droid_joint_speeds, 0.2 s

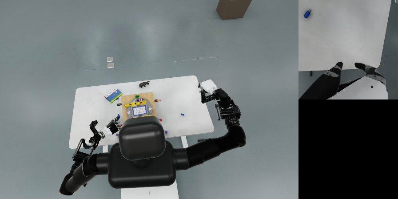R joints 59 -69 15 67 -92 0 22, 489 -447 175, 29 23 -93, 93 15 33, 25, tips -3 143 198, -3 171 212, -20 118 166, -41 123 160, -62 131 156. L joints 21 32 -89 -123 -11 19 36, 333 155 156, 66 -64 38, 35 -19 -92, 9, tips 13 124 199, 15 156 214, 27 115 170, 49 119 164, 70 124 158. Camera -108 -35 1151, 49 -3 -87, -8 -100 -1

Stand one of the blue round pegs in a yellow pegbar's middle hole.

[0.00, 0.00, 0.00, 0.00, 0.00, 0.00, 0.00, 0.67, 0.000, 0.000, 0.000, 0.000, 0.000, 0.000, 0.000, 0.000, 0.000, 0.000, 0.000, 0.000, 0.000, 0.000, 0.000, -0.52, 0.15, 0.24, 0.07, -0.76, 0.67, 0.01, 1.00, 0.000, 0.000, 0.000, 0.000, 0.000, 0.000, 0.000, 0.000, 0.000, 0.000, 0.000, 0.000, 0.000, 0.000, 0.000]
